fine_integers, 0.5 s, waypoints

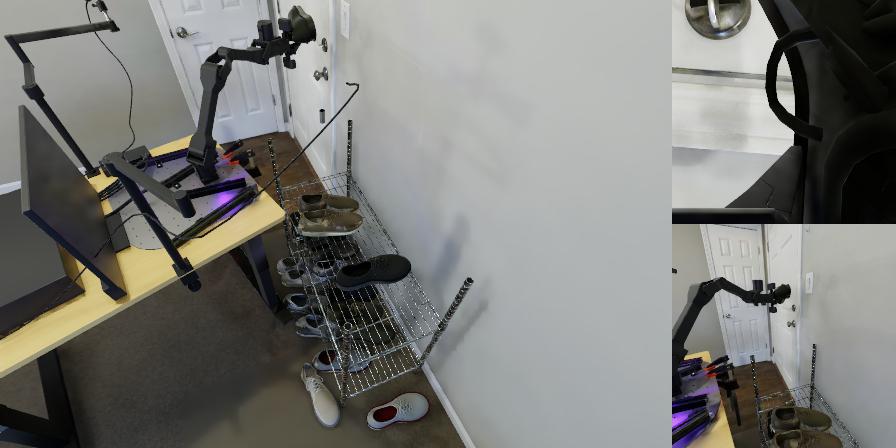R 624 230 294, 99 13 -4, 3 7 100, 7. Camera -214 -1031 818, 42 50 -76, 77 -64 0
62423,22950,29392,11171,13636,12368,670

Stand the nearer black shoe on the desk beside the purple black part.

53611,35055,22811,16932,14906,15047,0
